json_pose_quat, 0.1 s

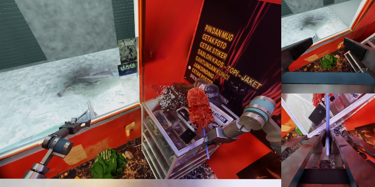R 373 -347 343, 25 -2 -97, -12 -99 -1, 9. L 579 403 254, 75 2 -66, 1 -100 -2, 92. Base. Camera 50 -2 1038, 71 1 -70, 0 -100 -1
{"right": {"position": [0.373, -0.347, 0.343], "rotation": [0.003, 0.990, -0.061, 0.124], "gripper": 0.009}, "left": {"position": [0.579, 0.403, 0.254], "rotation": [0.011, -0.912, 0.001, -0.411], "gripper": 0.092}, "base": [0.000, 0.000, 0.000]}

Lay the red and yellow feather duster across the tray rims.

{"right": {"position": [0.383, -0.355, 0.340], "rotation": [0.016, 0.982, -0.149, 0.115], "gripper": 0.000}, "left": {"position": [0.578, 0.403, 0.254], "rotation": [0.010, -0.912, 0.002, -0.411]}}
